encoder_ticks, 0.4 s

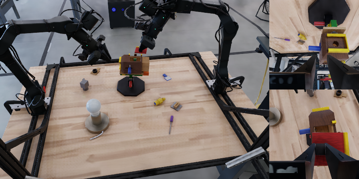R joints -16 101 105 -64 -5 3, 104 -52 260, 6 50 -86, 95 -28 -10, 14. L joints 27 80 69 -41 24 -152, 102 103 220, -11 -68 -73, 99 -16 0, 17. Camera -659 95 726, 72 -11 -69, -15 -99 0
1870,3196,3241,1314,1987,2082,14,2357,2962,2833,1585,2321,317,17

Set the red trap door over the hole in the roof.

1866,3234,3277,1317,1962,2043,0,2357,2962,2833,1585,2321,317,17
